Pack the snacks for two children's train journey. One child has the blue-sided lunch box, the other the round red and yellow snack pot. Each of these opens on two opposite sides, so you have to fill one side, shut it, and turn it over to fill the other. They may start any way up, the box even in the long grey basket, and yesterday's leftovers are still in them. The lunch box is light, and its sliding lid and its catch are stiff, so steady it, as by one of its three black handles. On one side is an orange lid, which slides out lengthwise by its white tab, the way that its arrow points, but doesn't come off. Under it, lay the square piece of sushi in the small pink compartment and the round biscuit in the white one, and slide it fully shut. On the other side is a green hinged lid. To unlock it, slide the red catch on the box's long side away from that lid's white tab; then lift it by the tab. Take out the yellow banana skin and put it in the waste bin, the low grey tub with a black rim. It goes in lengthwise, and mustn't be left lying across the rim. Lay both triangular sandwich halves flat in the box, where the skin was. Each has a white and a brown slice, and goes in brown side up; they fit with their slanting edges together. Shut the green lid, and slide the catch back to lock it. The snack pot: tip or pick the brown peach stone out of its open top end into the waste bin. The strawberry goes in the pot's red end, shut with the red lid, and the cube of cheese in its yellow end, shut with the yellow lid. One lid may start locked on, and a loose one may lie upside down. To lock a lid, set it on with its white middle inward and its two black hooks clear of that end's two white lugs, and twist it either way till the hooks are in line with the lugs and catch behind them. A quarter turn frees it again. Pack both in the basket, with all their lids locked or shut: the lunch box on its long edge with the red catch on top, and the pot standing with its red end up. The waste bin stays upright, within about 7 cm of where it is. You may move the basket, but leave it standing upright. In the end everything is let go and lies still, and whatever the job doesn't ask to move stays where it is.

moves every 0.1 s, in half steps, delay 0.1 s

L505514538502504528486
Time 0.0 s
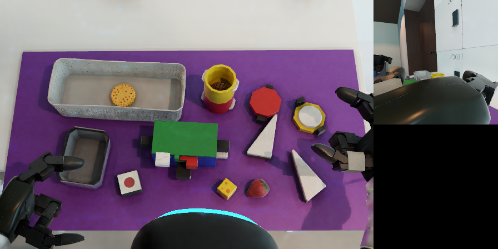C568 R551674324418466545547504588094e553674248 L455672291599511507492507599095e439665227

L507528576506506554486
L509540600507508576477
L509546602505506578483
L505550602504506582476
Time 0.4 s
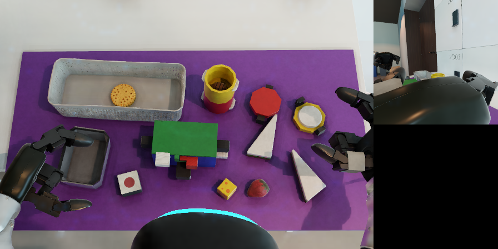C568 R551674324418466545547504588094e553674248 L457676307589545504497498600075e433665239

L503552602504506582482
L501552602504504582476
L501554602504504582483
L501554602506504584476
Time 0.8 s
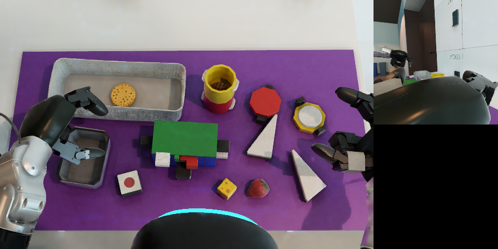C568 R551674324418466545547504588094e553674248 L459682323564576502503494600053e430664257

L497554602506504586483
L492538565502502558489
L488522527500500530495
L488506505501498510500
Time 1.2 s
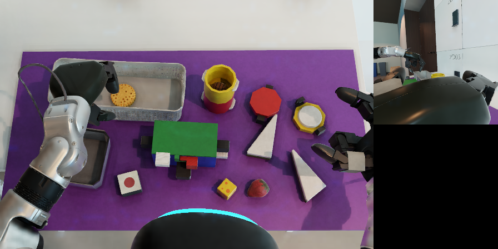C568 R551674324418466545547504588094e553674248 L461690337530595502509495599034e434661274

L495492508504500504500
L495488510504500504500
L495488510506500504500
L497488508
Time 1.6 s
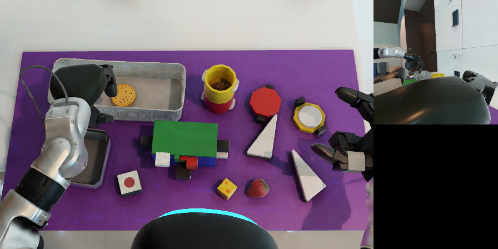C568 R551674324418466545547504588094e553674248 L460691337528596501509496600033e434661274

L496492506
L498492504
L498494504
L500496502
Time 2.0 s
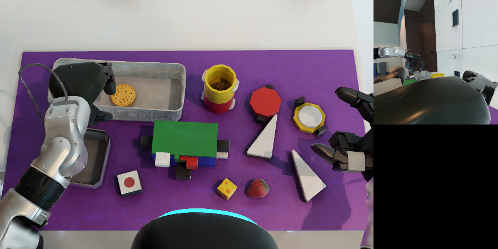C568 R551674324418466545547504588094e553674248 L460691338527596503509495599033e434661274

hold
hold
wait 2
L508528501
L514556503498498498500
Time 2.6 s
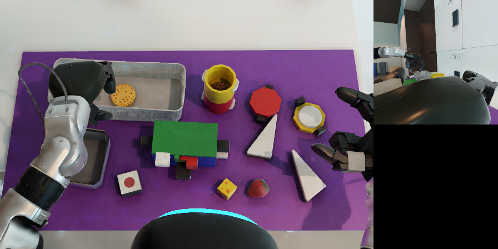C568 R551674324418466545547504588094e553674248 L460691339527596504509493599033e435661274

L514558499
L508546495
L504524494
L506516494
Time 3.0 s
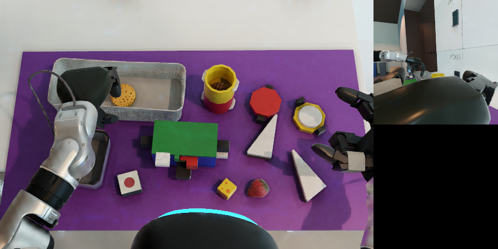C568 R551674324418466545547504588094e553674248 L461697339527596504507494600033e437663274

L506510494498502500469
L506510494498502500469
L506508494498502500479
L506508494498502500495
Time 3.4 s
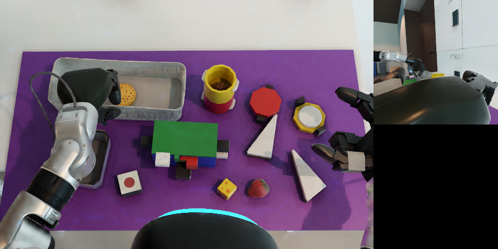C568 R551674324418466545547504588094e553674248 L461698339527596504507493600002e437664274

L506506496
L504506496
L504506496
L502502496
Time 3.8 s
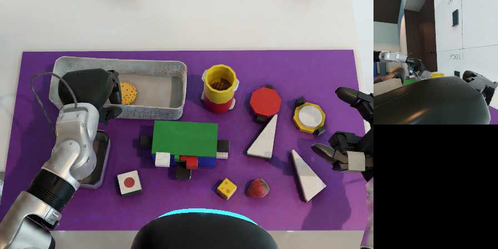C568 R551674324418466545547504588094e553674248 L462698339527596505508493599002e438664274

L502500496
L506500498498492500500
L508500497498480500500
L508500499498472500500
L508500499498470500500
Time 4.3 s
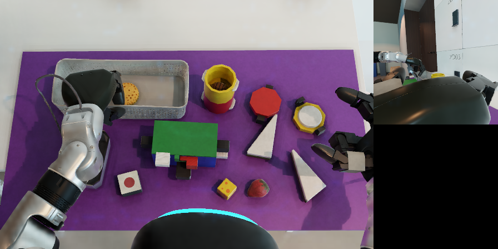C568 R551674324418466545547504588094e553674248 L464698339527596506500494600002e440665275

L506500500498468500500
L504500500500468500500
L504500500500468500500
L504500500500468502500
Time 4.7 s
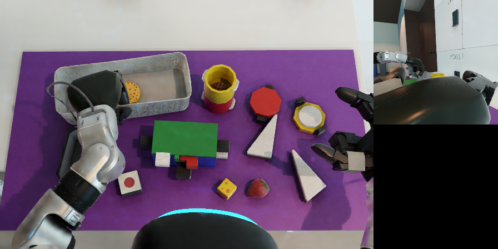C568 R551674324418466545547504588094e553674248 L466698339527596510483494598002e445667276

L500504500498478502500
L494506500498488502500
L492506501500496502530
L492506501500498502530
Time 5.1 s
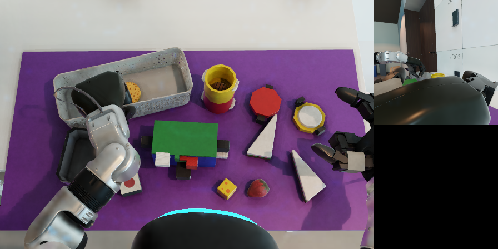C568 R551674324418466545547504588094e553674248 L467698339526596512475495597004e448668277

L494504500500498502525
L496496504502498502516
L496496504502498502511
L496496504502498502509
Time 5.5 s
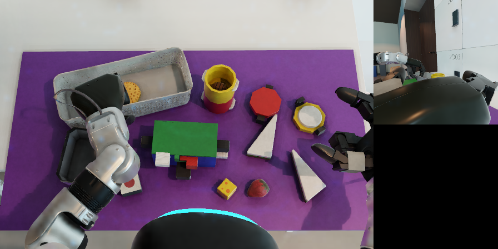C568 R551674324418466545547504588094e553674248 L466699338525596511474496597021e448668277

L498494504502498500507
L498496504502500500506
L500496502502500500506
L500498502500500500505
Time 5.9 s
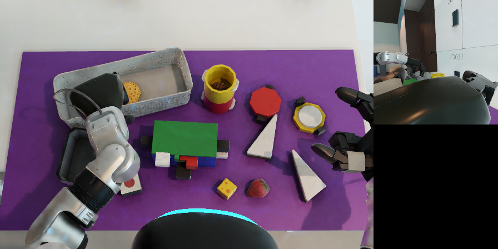C568 R551674324418466545547504588094e553674248 L466699339525596511474495596023e448668277

L496482498500500500505
L490466497500500500505
L487454493500500500505
L489450493500500500505
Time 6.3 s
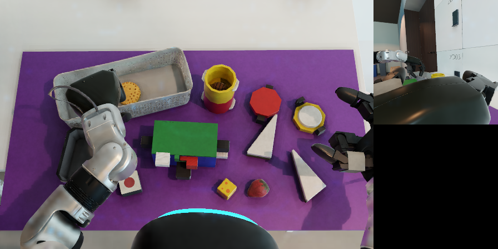C568 R551674324418466545547504588094e553674248 L464694338525596512474495596023e446667278

L496468494500500500505
L498486496500500500505
L500500498500500500505
L500500498500500500505
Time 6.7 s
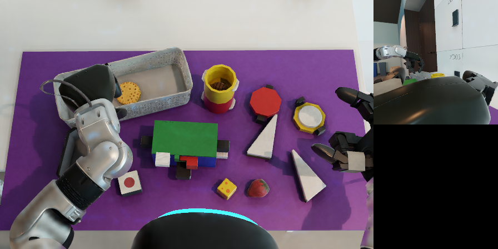C568 R551674324418466545547504588094e553674248 L464690338525596512474495596023e443665279

L498500498500500502505
L498500498500500502505
L498502498500500500505
L498500500500500500505
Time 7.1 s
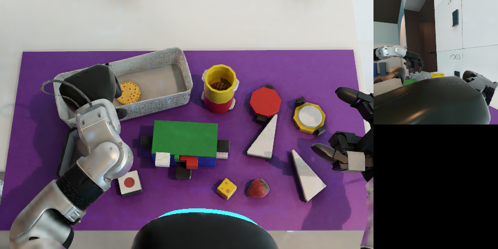C568 R551674324418466545547504588094e553674248 L464690338525596512474495596023e443665279

L498500500500500500505
L498498502500500500505
L500498502500500500505
R481506493514492477494 L509458483500512500508
R461514487531486454494 L520418465498524500508
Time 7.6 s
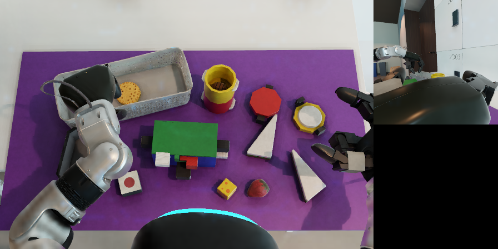C568 R551674324417466544546501589094e552675247 L464689337525596511475495597024e442664278

R447520484540480437491 L532448442500534500510
R443520482544478435492 L545508427496538498509
R442520480543478433489 L540576437496538498511
R438522480543478433492 L527600460500538500510
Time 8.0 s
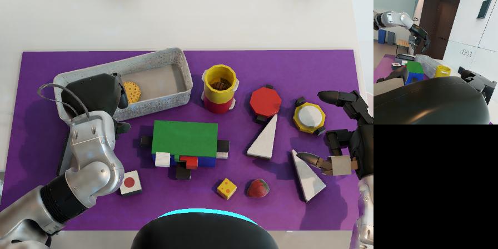C568 R543677321405488530533469589086e551675247 L468685328526596505493497600028e437662276

R438522478545476433489 L519574483500524498508
R438520480545476433492 L510532497502512498507
R438520478544476435488 L506504504502504498506
R438520480543476433492 L504502500500500498506
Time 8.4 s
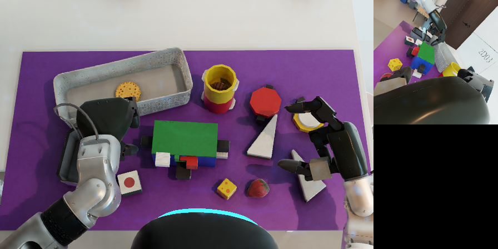C568 R532681317405524518498437578073e551675248 L471695325526596503506495600032e437667268

R440520480543476433489 L502504498498500498505
R440518478545476433492 L502504498498500498505
R440518478545476433488 L500504498498500498505
R438520478544476435491 L500502498500500500505
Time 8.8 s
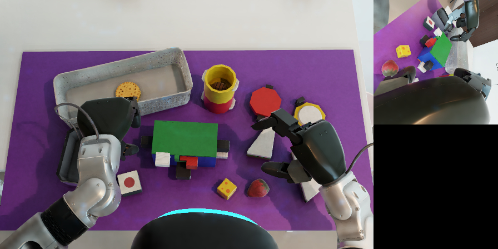C568 R522684314419556517462427557061e550676248 L471696324527596502506496600032e437667268

R438520480544476435488 L500502498500500500505
R440520480544478435492 L500500498500500500505
R442520480544478435489 L500500500500500500505
R443518482544478435492 L502500500500500500505
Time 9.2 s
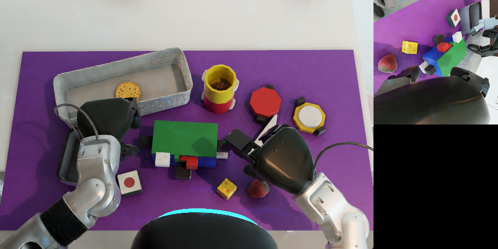C568 R512688310443579525428438532050e548676246 L471696324527596502506496600032e437667268

R441516482546478435489 L502500500500500500505
R437514482546478437492 L500500500500500500505
R434514480546478437489 L500500500500500500505
R434514480546478439491 L500500500500500500505
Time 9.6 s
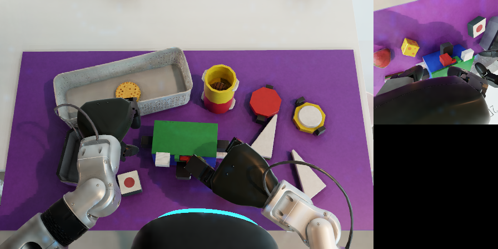C568 R503691308473587541406467508039e547677245 L471696324527596502506496600032e437667268

R455508485531484460494e523492512 L500500500500500500505
R473504488515492483500 L500500500500500500505
R486498495 L500500500500500500505
R494498498 L500500500500500500505
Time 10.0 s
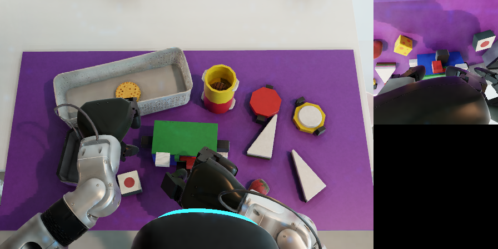C568 R498692306485585551401484498034e548676247 L471696324527596502506496600032e437667268

R496498498 L500500500500500500505
R498498498 L500500500500500500505
L500498500500500500505
L500498500500500500505
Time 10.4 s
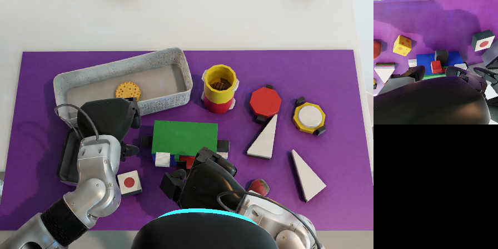C568 R498692306485584551401484498034e548676247 L471696324527596502506496600032e437667268

L500500500500500500505
L500500500500500500505
L500500500500500500505
R495516520 L518522501500500500505
R491534543498498500500 L534544500502500502505
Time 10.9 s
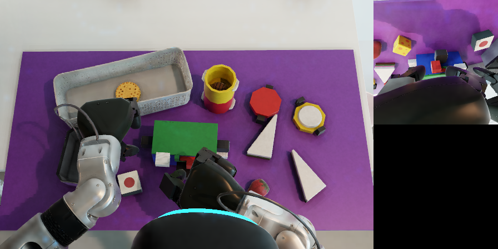C568 R497692306485584552401483498034e548676247 L471696324527596502506496600032e438667268

R493538541 L532546500500500502505
R496530524 L516532499500500504505
R499514510e511494517 L504516498500500502505
R498504506e511494513 L504506500500502502505
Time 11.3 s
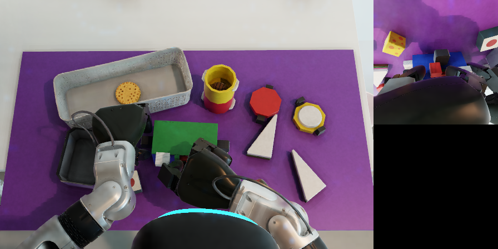C568 R496697312485585551401484497034e548676253 L476702324527596503505496600032e442670268

L502504498500502502466
L502504498500502500466
L502502498500502500477
R502500504 L502502498498500500488
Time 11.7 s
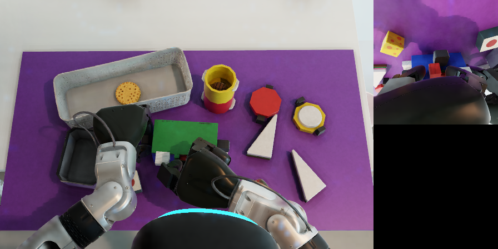C568 R496697312484585551401483497034e549675254 L476702324527596503506495600016e442670268

L502504498498500500488
L502504498498500500488
hold
hold
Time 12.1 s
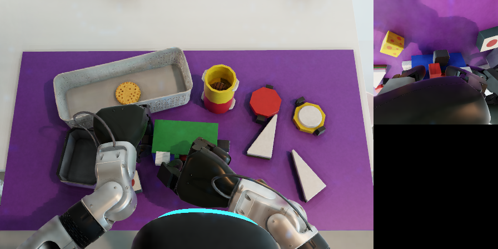C568 R496697312484585550401483498034e549675254 L476702325527596503506495600016e442670268

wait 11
R500500500500500500495
R500500500500500500495
R500500500500500500491
R500500500500500500491
R500500500500500500491
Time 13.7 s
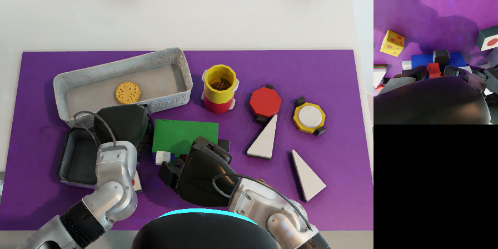C568 R496697312484585551401483498028e549675254 L476702325527596503506495600016e442670268

R498500498500500500491
R498500498500500500491
R500500500500500500491
R498500498500498500493
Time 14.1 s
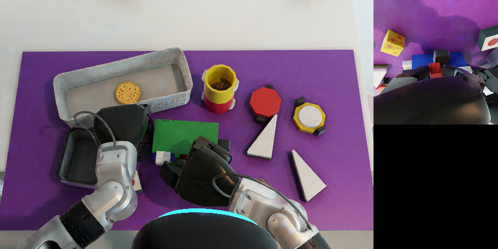C568 R496697312485585550401483498019e549675254 L476702325527596503506495600016e442670268

R498500498500500500495
R498500498500500500495
R498500500500500500505
hold
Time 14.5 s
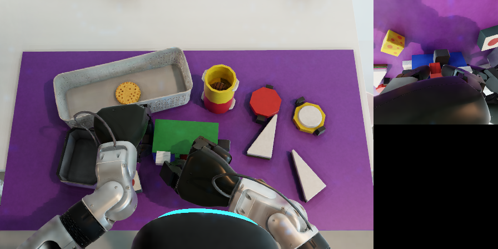C568 R496697312485585551401483498018e550675254 L476702325527596503506495600016e442670268

R508500497
R516500497
R522500498
R524500498e536482505
R518500499e531484508
R508500497
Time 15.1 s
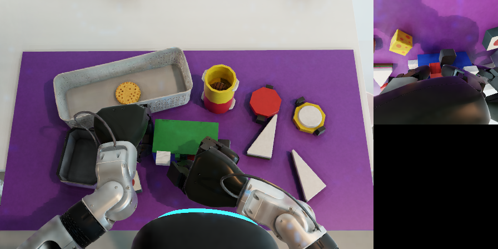C568 R500697312485585551401484497018e552674254 L477702324527596503506495600016e442670268

L496502498
L496502498
L496502498
L496502498
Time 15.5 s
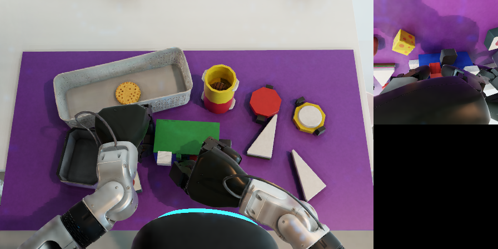C568 R500697312485585551401484498018e554673254 L477702324527596503506495600016e442670268

hold
hold
hold
R500500500500498500516 L498500498500500500522
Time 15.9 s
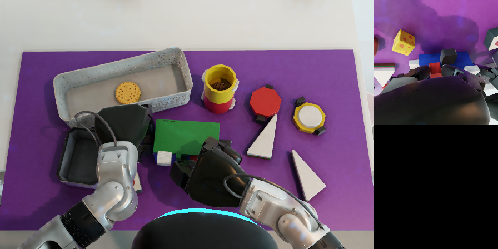C568 R500697312485585551401483498018e554673254 L477702324527596503506495600016e442670268

R500500500502498500516 L498502498500500500522
R500500500502500500511 L498500500500500500517
R504502502502502498508 L505492508504500500512
R504500504502502498507 L505490508504500500509
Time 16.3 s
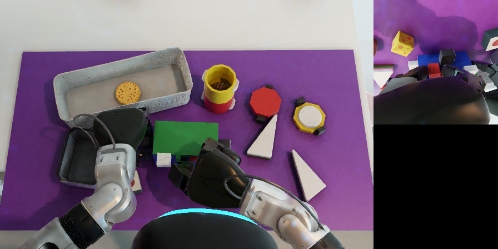C568 R500697311483585550402482497023e554673254 L476704323526596501506497600024e442670268

R502500504502500498506 L504492506504500500507
R502500504500500498505 L504494504504502500506
R502500502500500500505 L504496504502502500506
R502502500500502500505 L504496502502502500506
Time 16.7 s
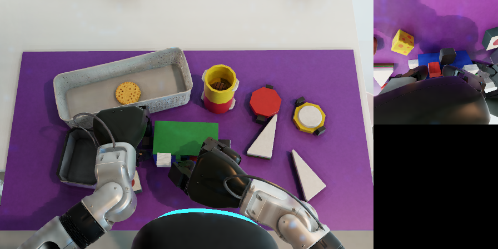C568 R500697312484584551402483497024e554673254 L476703324526596502505497600027e442670268

L502498502502500500505
L502500500500500500505
R503486492 L496482498500500500505
R509472483500500498500 L490466499500500500505
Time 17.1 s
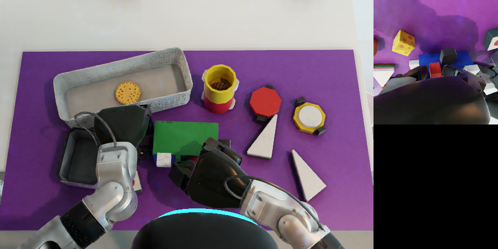C568 R501697312485585551401483498025e555672254 L476702324526596502506496600027e442670269

R508458475 L488454499500500500505
R504454474e532482496 L486452499500498500505
R501468482498498504512e522484500 L488468501500498500505
R497484488498498504512 L492482501500498500505
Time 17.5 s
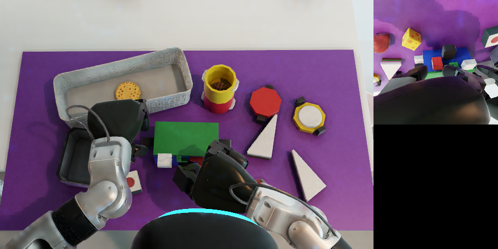C568 R503691308486585552401486498026e558671252 L474695324526596502507496600027e439668270

R494494494498500504511 L496494502500498498505
R496496498498500502508 L494496504502498500505
R498498498498500502506 L494496504502498500505
R496498496498500502506 L496498502500498500505
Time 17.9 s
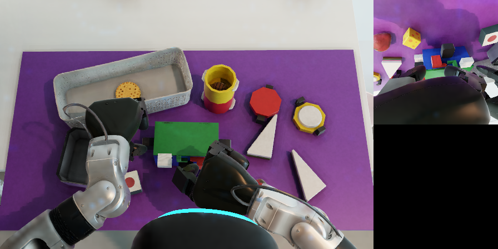C568 R502690308485585551401484498032e559670253 L474694324527596502506496600027e439667270

R498500498500500500505 L496500502500498500505
R498500498500500500505 L496500500500498500505
R500500500500500500505 L498500500500500500505
R500500500500500500505 L498500500500500500505
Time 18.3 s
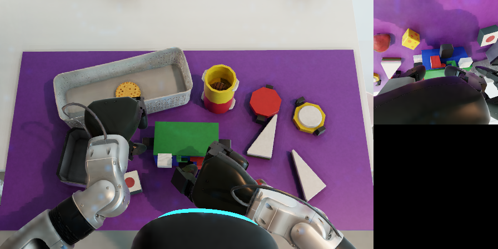C568 R502690308485585551401484498032e559670253 L474694324527596503506496600028e439667270

L500500500500500500505
L500502500500500500505
L500502498500500500505
R500498502500502502500e500500500 L500502500500500500505
R501494510500506504500e498502502 L500500500498500500505
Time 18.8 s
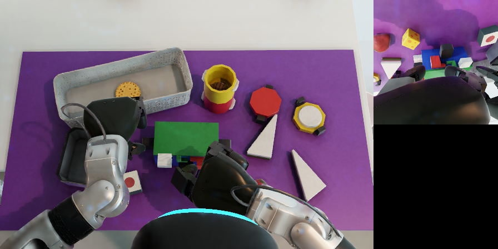C568 R502690308485585551401484498033e559670253 L474694324527596503506496600028e439667270

R503488520501514508500e494502504 L502500500500500500505
R506482532499524514500e492504507 L500500500500500500505
R513476543497534518500e491504511 L500500500500500500505
R517474549496540522500e489504513 L500500500500500500505
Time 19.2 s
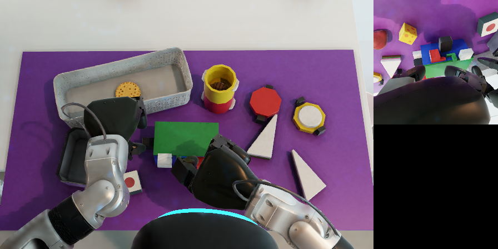C568 R503687312485584553403477510033e558670254 L474694324527596503506496600028e439667270

R524474552492544527500e487504515 L500500500500500500505
R530476554488550529500e485506517 L500500500500500500505
R536482554484554531500e483506519 L500500500500500500505
R540488551480558533500e481504519 L500500500500500500505
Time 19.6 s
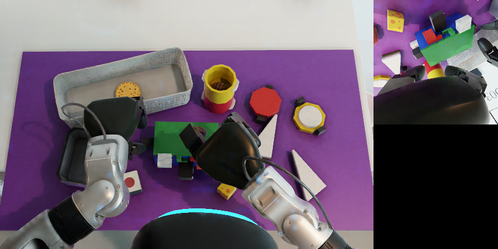C568 R507682321485584552415462537033e555671256 L474694324527596503506496600028e439667270

R543498545474560536500e481504519 L500500500500500500505
R545506537469560538500e479504521 L500500500500500500505
R544516527465558539500e479502519 L500500500500500500505
R539522517461556539500e479502519 L500500500500500500505
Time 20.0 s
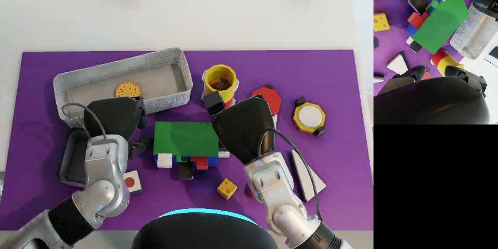C568 R513683327481589542444456570033e552672260 L474694324527596503506496600028e439667270

R533528508458552537500e479502519 L500500500500500500505
R526534498456550537500e479500519 L500500500500500500505
R517538491456546535500e481500519 L500500500500500500505
R511536485456540533500e481498519 L500500500500500500505
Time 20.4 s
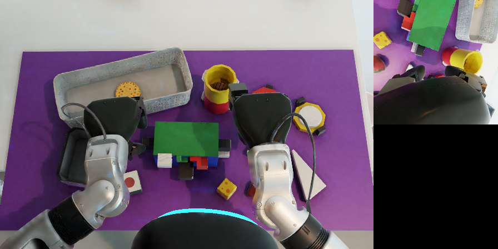C568 R517688327470592525478468592033e548673263 L474694324527596503506496600028e439667270

R505534482458536531500e483498517 L500500500500500500505
R499530480462532529500e485498515 L500500500500500500505
R497526482468528524500e487498513 L500500500500500500505
R495522482473520518500e489498511 L500500500500500500505
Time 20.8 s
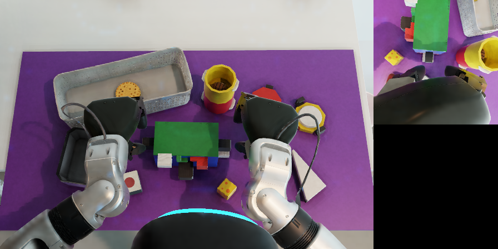C568 R517693324455589510501490599033e546672265 L474694324527596503506496600028e439667270

R495516486481514513500e493498509 L500500500500500500505
R497508492488510507500e494498506 L500500500500500500505
R498502498496504502500e496498504 L500500500500500500505
L500500500500500500505
